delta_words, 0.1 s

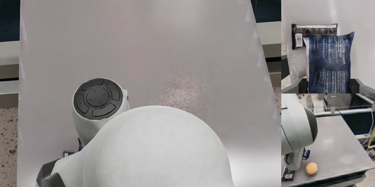R -61 816 232, -1 100 0, 7 0 100, 49. Camera 908, 0 91 41, 100 0 0

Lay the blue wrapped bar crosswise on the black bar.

R left 34 down 4 near 21 cw 1 tipright 1 close 4
